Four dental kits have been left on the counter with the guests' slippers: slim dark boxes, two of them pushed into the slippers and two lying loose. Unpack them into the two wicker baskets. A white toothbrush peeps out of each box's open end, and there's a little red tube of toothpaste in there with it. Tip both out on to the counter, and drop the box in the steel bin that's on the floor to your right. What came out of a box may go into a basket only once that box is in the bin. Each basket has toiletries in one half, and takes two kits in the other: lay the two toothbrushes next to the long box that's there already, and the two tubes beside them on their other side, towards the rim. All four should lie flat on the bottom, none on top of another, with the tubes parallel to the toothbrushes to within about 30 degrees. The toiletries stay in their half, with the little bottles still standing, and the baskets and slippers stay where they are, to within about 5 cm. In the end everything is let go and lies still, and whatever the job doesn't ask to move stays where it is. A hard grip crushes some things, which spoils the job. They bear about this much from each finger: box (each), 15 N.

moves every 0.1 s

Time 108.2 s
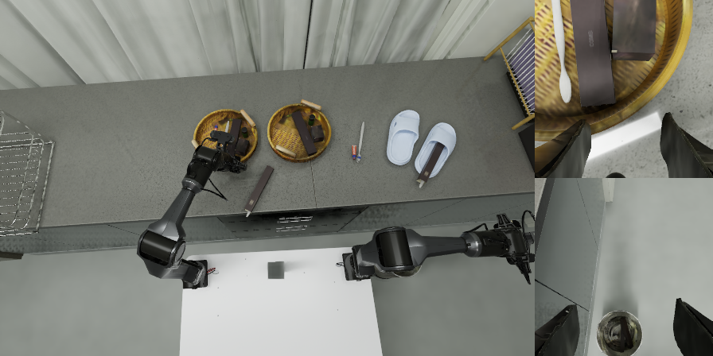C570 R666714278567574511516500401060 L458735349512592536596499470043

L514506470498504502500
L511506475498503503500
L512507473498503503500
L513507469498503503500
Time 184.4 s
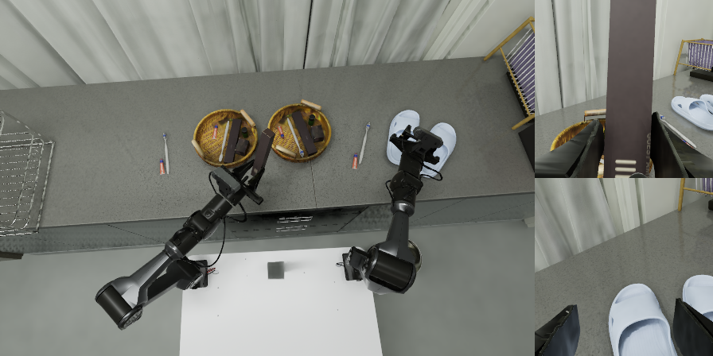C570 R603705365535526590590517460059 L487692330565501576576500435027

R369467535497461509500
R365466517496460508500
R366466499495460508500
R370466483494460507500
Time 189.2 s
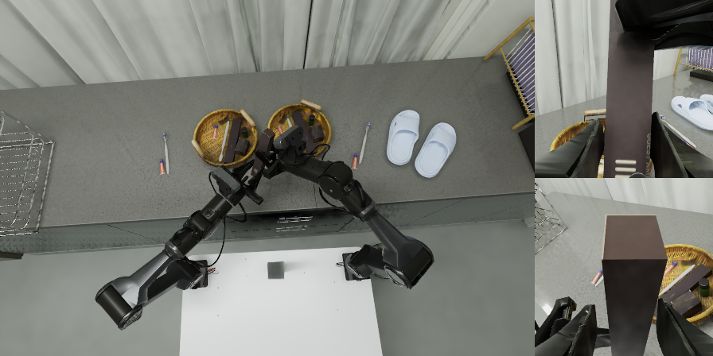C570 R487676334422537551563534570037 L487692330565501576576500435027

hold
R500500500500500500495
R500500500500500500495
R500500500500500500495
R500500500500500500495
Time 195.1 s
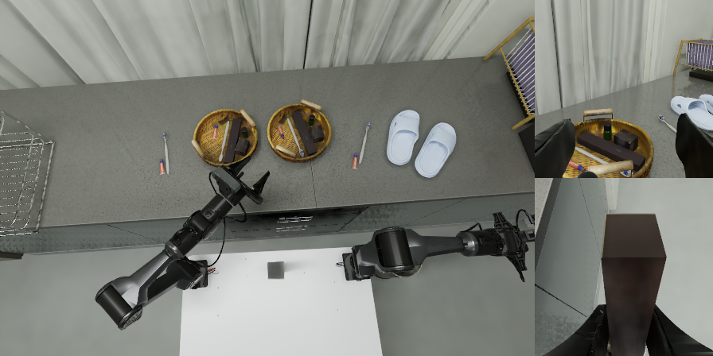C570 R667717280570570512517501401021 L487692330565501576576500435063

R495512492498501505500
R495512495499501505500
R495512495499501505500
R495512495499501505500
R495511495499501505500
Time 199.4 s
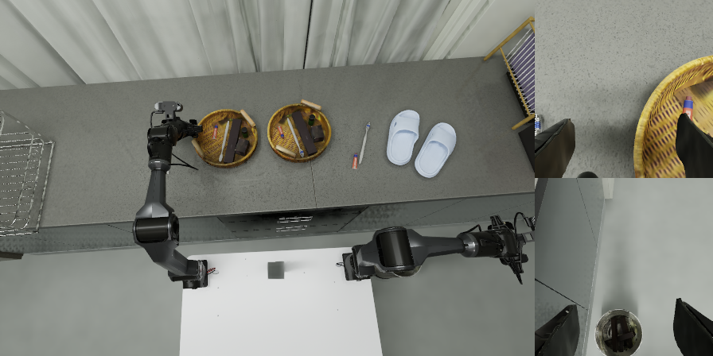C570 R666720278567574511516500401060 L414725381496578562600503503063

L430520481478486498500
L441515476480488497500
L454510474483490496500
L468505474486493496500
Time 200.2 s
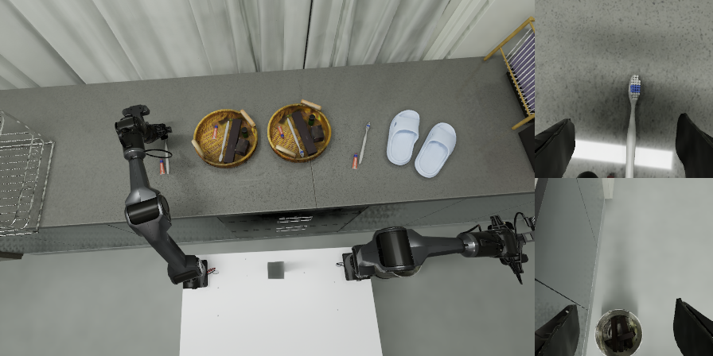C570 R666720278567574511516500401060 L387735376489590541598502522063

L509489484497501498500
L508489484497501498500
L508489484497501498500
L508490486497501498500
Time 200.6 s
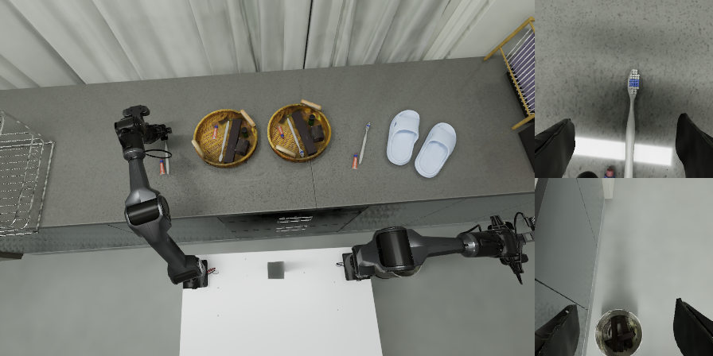C570 R666720278567574511516500401060 L388734375490591540598502521063

L506492489
L504496494
L502500497
hold
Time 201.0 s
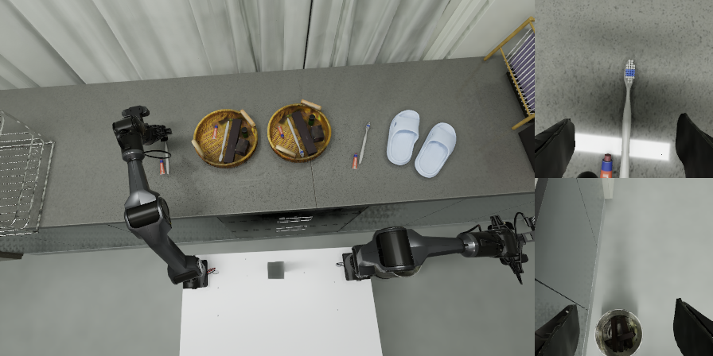C570 R666720278567574511516500401060 L389732373491592539598501521063

hold
hold
L501512500500500500468
L501523500500500500468
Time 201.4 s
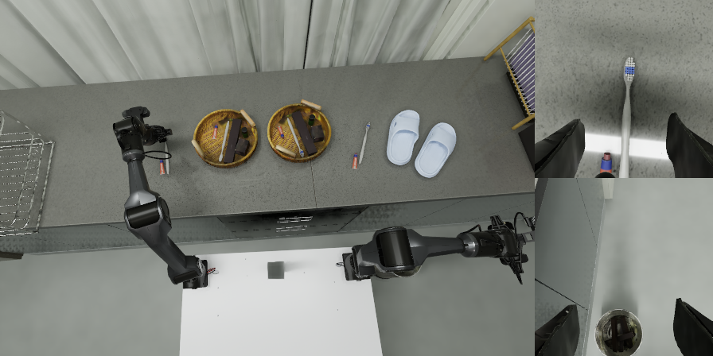C570 R666720278567574511516500401060 L389733372491592538598501521042

L501533501501500500481
L501535502
L501524503
L501520504
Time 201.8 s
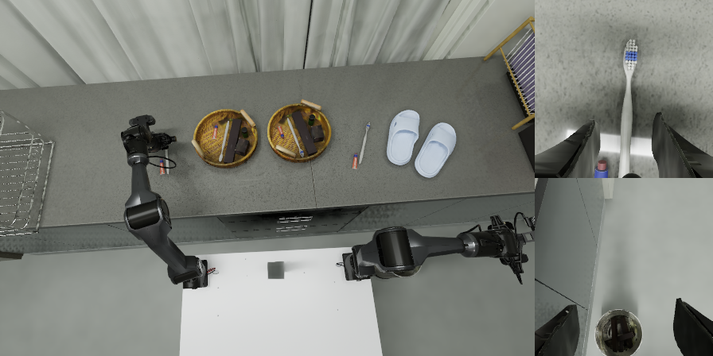C570 R666720278567574511516500401060 L390744371492592538598500521032

L501518504
L501520503
L501516503
L502514503
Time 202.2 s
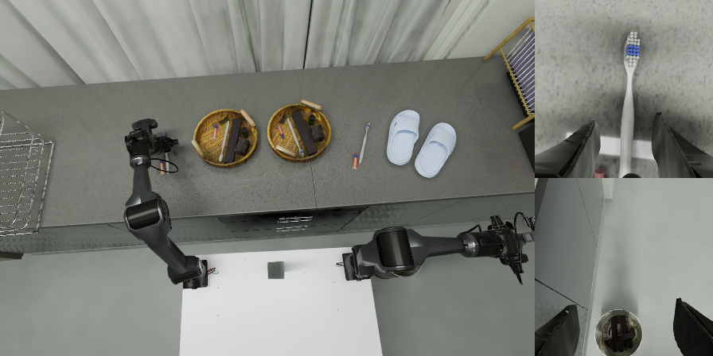C570 R666720278567574511516500401060 L390749371491592539598500521032

L502514504
L501514504
L502514503
L502515503
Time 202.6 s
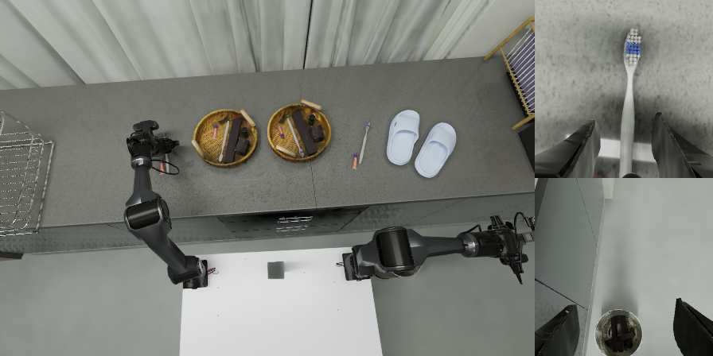C570 R666720278567574511516500401060 L390751371491591540598500521032

L502516503
L502515503
L502512503
L502509503
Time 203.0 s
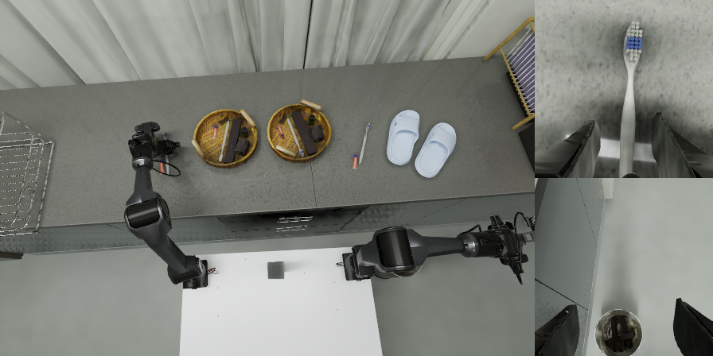C570 R666720278567574511516500401060 L390753371491591540598500521032

L502508503
L502507503
L501506502
L501504501
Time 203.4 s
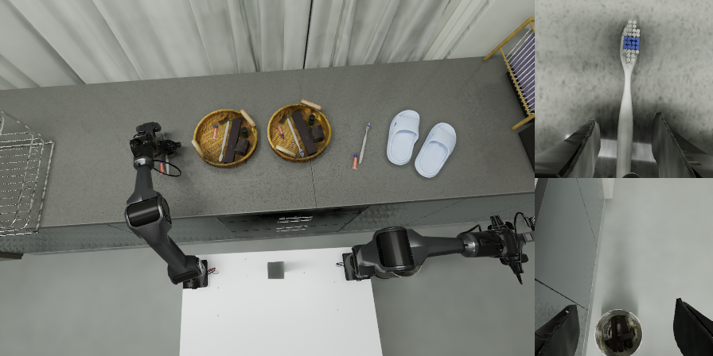C570 R666720278567574511516500401060 L390755372491591539598500521032

hold
hold
hold
hold
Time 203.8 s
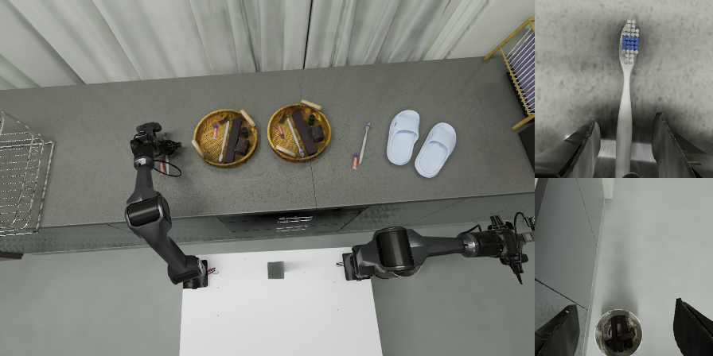C570 R666720278567574511516500401060 L390755372491591540598500521032

L500500500499501500473
L500500500499501500473
L500500500500500500487
hold
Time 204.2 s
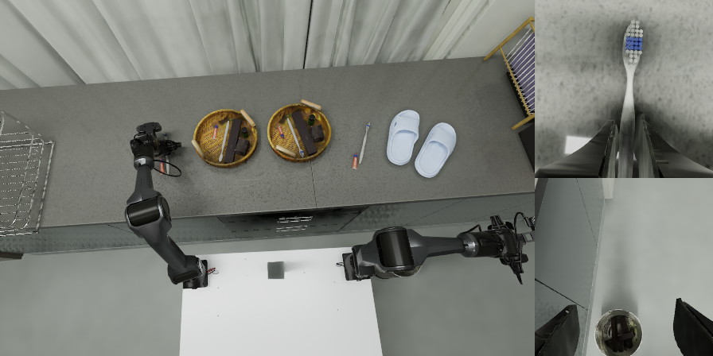C570 R666720278567574511516500401060 L390755372491591540598501520009

hold
hold
L500482499
L500464499501500500500
L500443499503500501500
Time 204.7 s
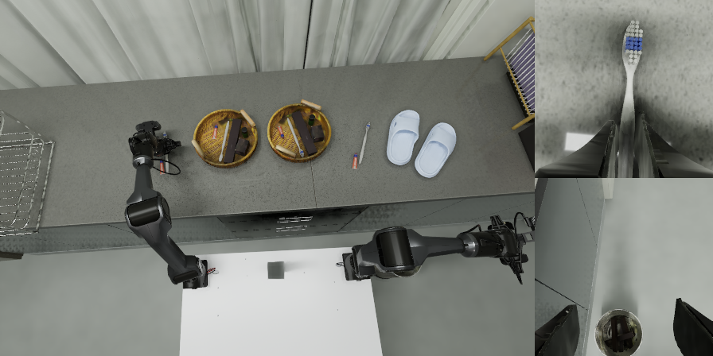C570 R666720278567574511516500401060 L390751372492592538598500519009

L499428499505500502500
L504422499506500502500
L509422498506501502500
L522442500505503501500
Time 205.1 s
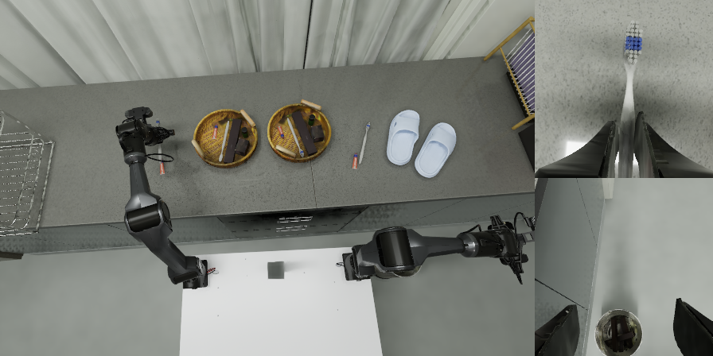C570 R666720278567574511516500401060 L393729373492590543598500518009

L532460502504505501500
L528476503503504501500
L530485505502504501500
L533488506503505501500
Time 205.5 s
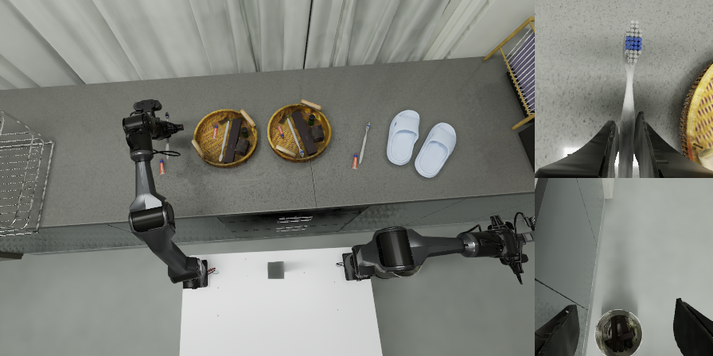C570 R666720278567574511516500401060 L404723375496589545599499511009

L526490505503504501500
L528491506503504501500
L531491508503504501500
L525491507503503502500
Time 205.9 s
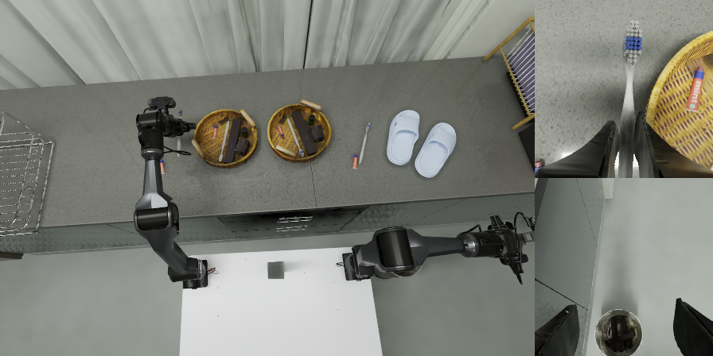C570 R666720278567574511516500401060 L415722377499589546600499504009

L528492508503504501500
L531494509503505501500
L524495508502504501500
L528495508502504501500
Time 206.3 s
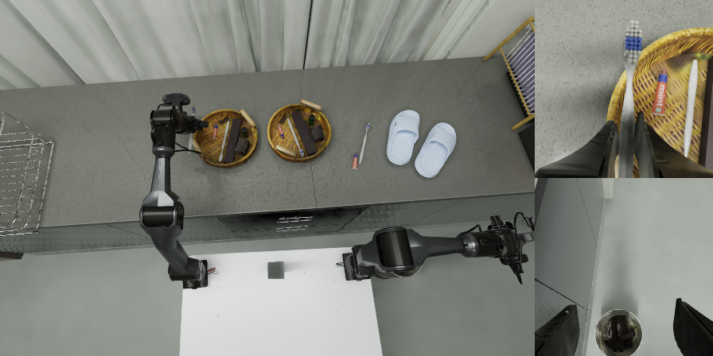C570 R666720278567574511516500401060 L425722380502588547600499497009

L531495508503505501500
L525494507503503501500
L527499508502504501500
L529503510501504501500
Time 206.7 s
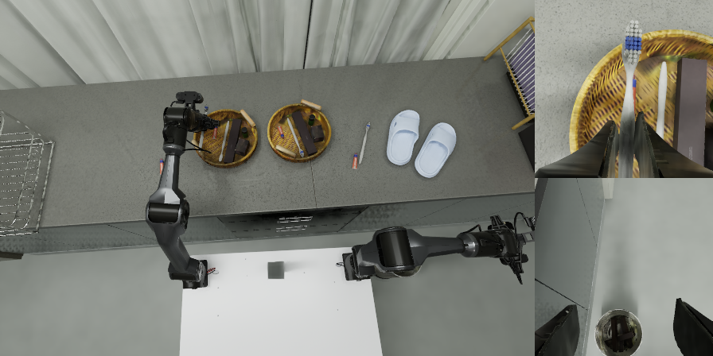C570 R666720278567574511516500401060 L436723382506588547600498491009

L521503508501503502500
L515512506500502502500
L508516505499501502500
L505518505499500502500
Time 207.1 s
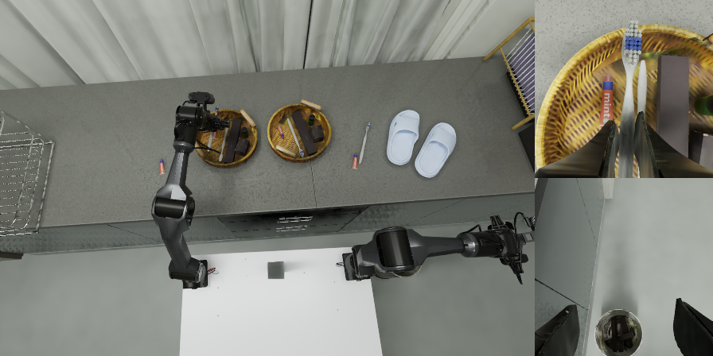C570 R666720278567574511516500401060 L442728383507590544599499487009

L502514504
L499512503500499502500
L497509503
L496508503500499501500
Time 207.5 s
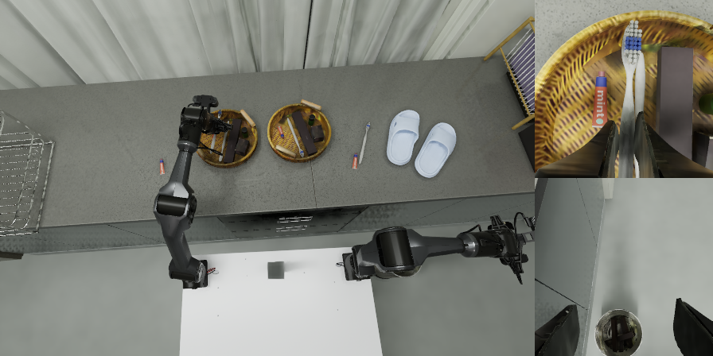C570 R666720278567574511516500401060 L443734383507591541599499487009

L496507503
L496507503
L496505503501499502500
L496505503
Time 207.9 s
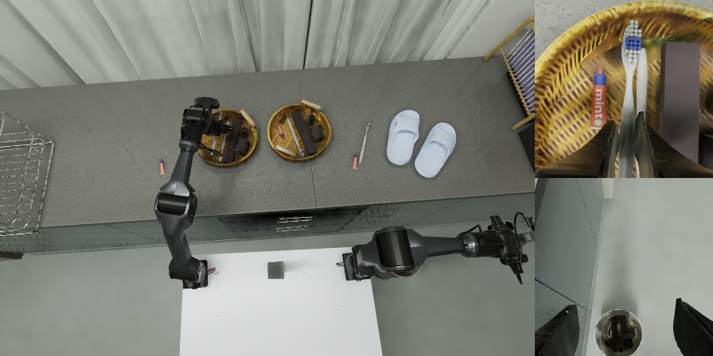C570 R666720278567574511516500401060 L443738384506592540599499487009

L496505502500499502500
L496502502
L497499502
L496496501
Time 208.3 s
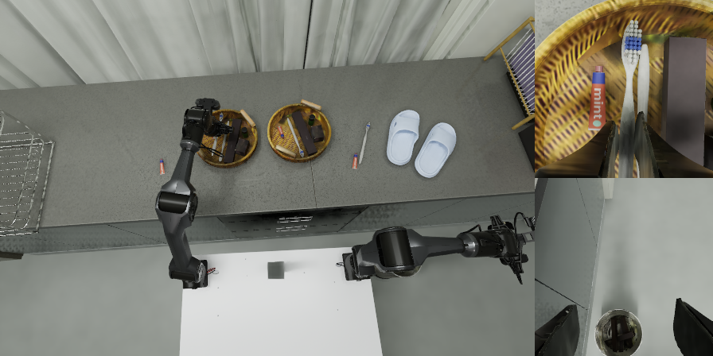C570 R666720278567574511516500401060 L443740384506592538599499487009

L496495501
L496494501
L496494501
L497494501
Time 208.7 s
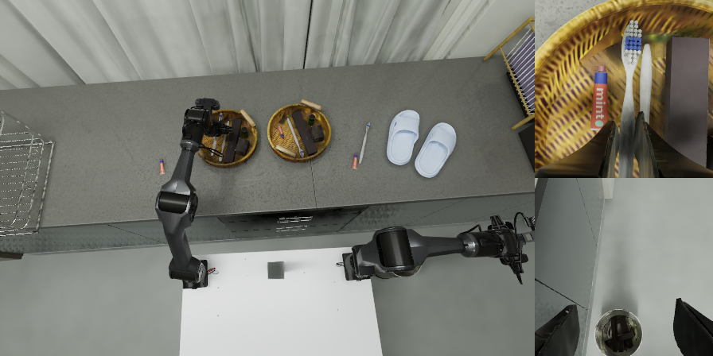C570 R666720278567574511516500401060 L443740384505592538599500487009

L498495501
L499495501
L500496500
L500497500
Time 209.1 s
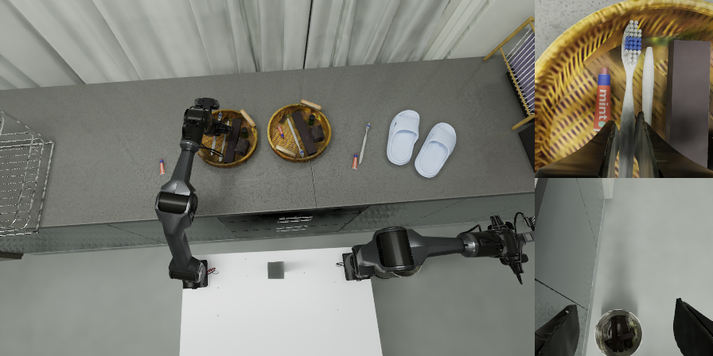C570 R666720278567574511516500401060 L442739384505592539599500488009

hold
hold
hold
L499512502500502500500
L498521503500503500500
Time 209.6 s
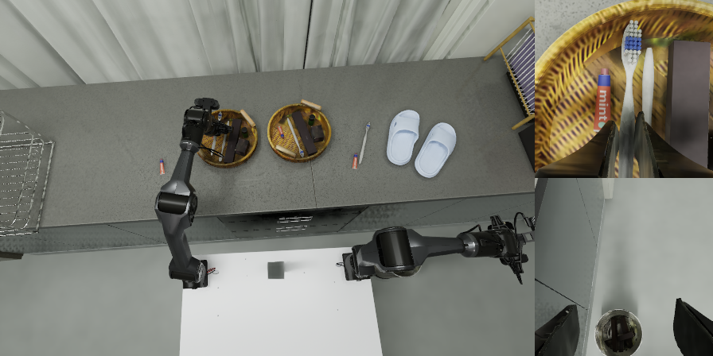C570 R666720278567574511516500401060 L442740384505592540599500487009

L498526503500504500500
L498519503500503500500
L499517503
L499517502
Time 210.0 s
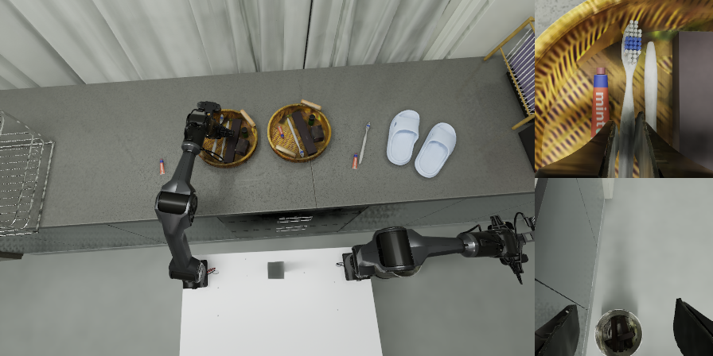C570 R666720278567574511516500401060 L442745385505591541599502484009

L499518501
L499518501
L499516501
L499516502
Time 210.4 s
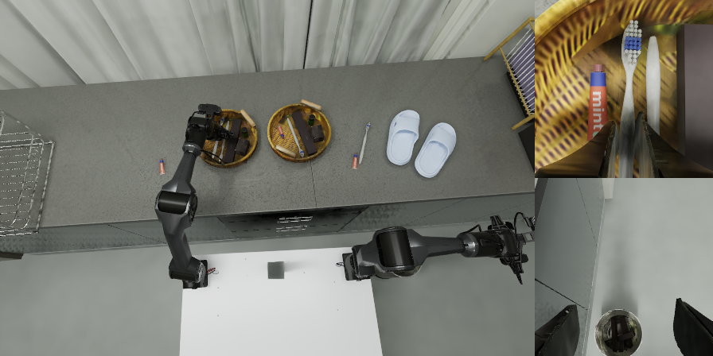C570 R666720278567574511516500401060 L442749385505591541599502484009

L499516501
L499516501
L499513501
L499510501
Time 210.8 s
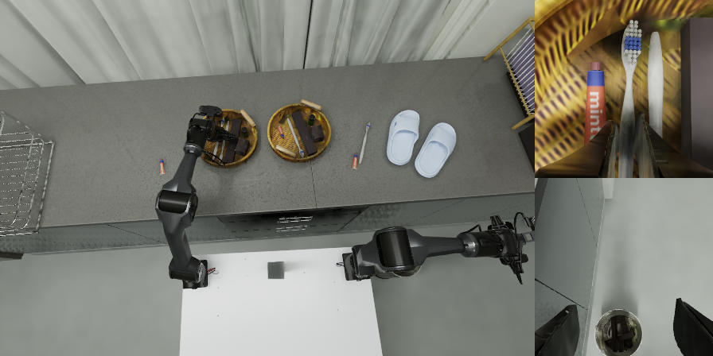C570 R666720278567574511516500401060 L442751385505591541599502484009

L499508500
L499507500
L499507500
L499506500
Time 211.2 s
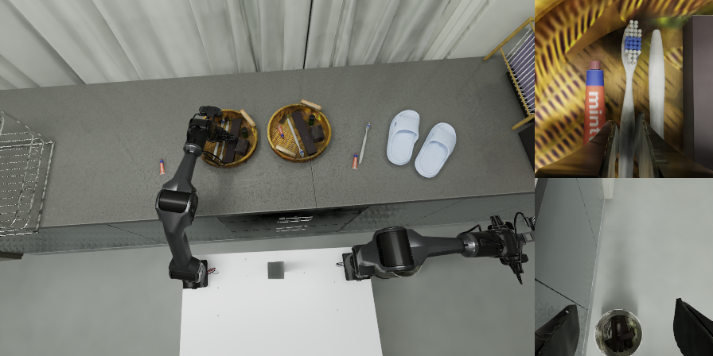C570 R666720278567574511516499401060 L442752385506591540599501484009

L499504500
L499502500
hold
hold
hold
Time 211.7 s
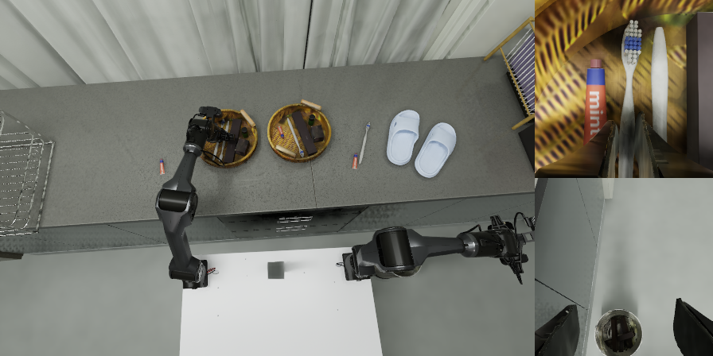C570 R666720278567574511516499401060 L442753385506592540599501484009

L500500500500501500507
L501500500500501500507
L501500500500501500506
hold
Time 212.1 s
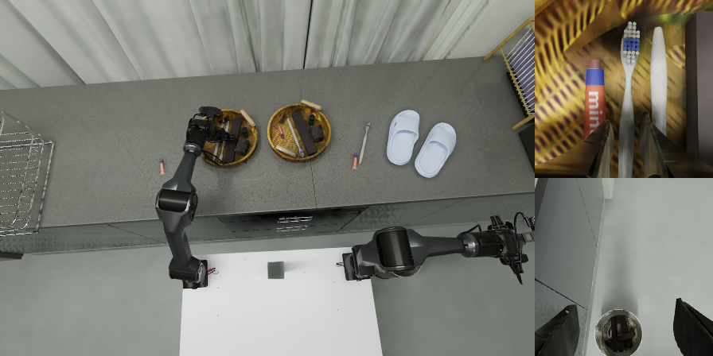C570 R666720278567574511516499401060 L442753385506592540599501483015

hold
hold
L499483499
L498466498
L491448494501498500500
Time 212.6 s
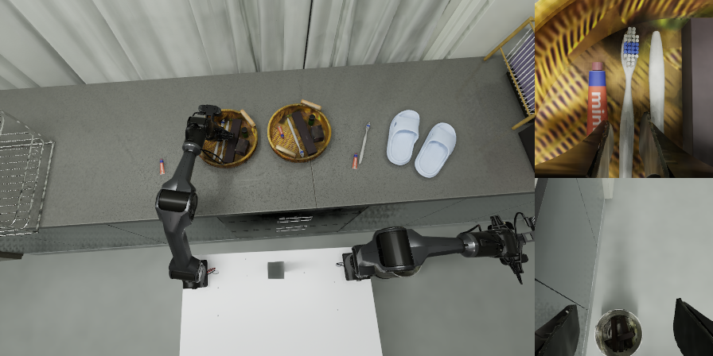C570 R666720278567574511516499401060 L442749385506592539599500483016

L484436490502497500500
L472439484502494500500
L463447480502493500500
L458466478500492500500
